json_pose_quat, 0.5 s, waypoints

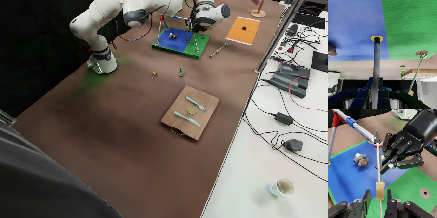R 460 -20 164, -61 39 -69, 54 84 0, 30. L 383 33 122, 2 -86 -51, 100 2 0, 12. Camera 880 -1118 845, -31 47 -83, 85 52 -2
{"right": {"position": [0.460, -0.020, 0.164], "rotation": [0.377, -0.259, -0.882, -0.109], "gripper": 0.030}, "left": {"position": [0.383, 0.033, 0.122], "rotation": [0.355, 0.606, 0.621, -0.348], "gripper": 0.012}}

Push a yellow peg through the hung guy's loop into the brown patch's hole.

{"right": {"position": [0.466, -0.075, 0.177], "rotation": [0.285, -0.539, -0.790, 0.064], "gripper": 0.054}, "left": {"rotation": [0.354, 0.605, 0.622, -0.349], "gripper": 0.000}}
